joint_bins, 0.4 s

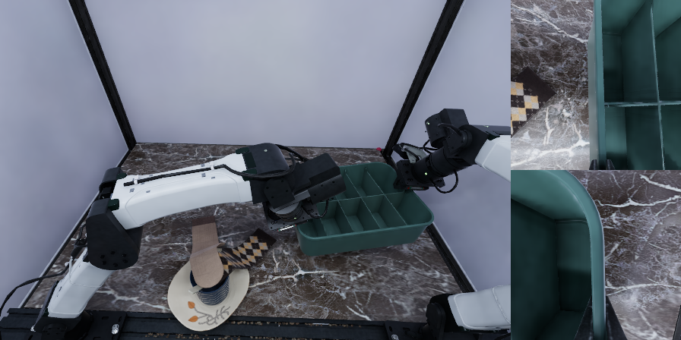R joints 2 76 69 -57 -7 -3, 313 -378 187, 44 13 -89, 10 -99 -9, 5. L joints -78 132 137 -74 -26 -84, 196 -85 195, 50 -24 -83, 13 -93 34, 6. Camera -171 -2 642, 76 2 -65, 3 -100 1

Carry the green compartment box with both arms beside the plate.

139 93 107 116 134 142 0 113 122 117 111 123 119 0
